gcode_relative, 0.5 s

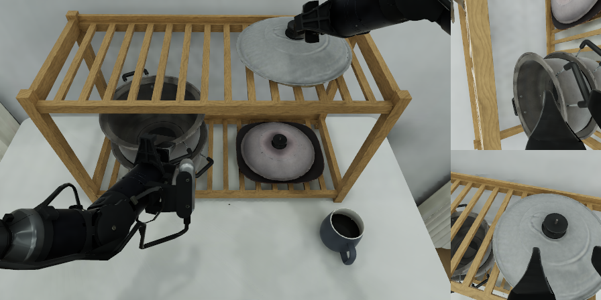R 465 -168 478, 74 22 -64, 27 -96 -2, 61. L 339 89 286, 84 -29 -45, -45 5 -89, 41. Camera 7 -1 742, 61 -3 -79, -3 -100 1

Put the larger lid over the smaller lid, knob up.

T1 G91 G1 X14.6 Y1.9 Z8.4 A-0.3 B-0.2 C-0.1 S61.7
T2 G91 G1 X0.0 Y0.0 Z0.0 A0.0 B0.0 C0.0 S41.7
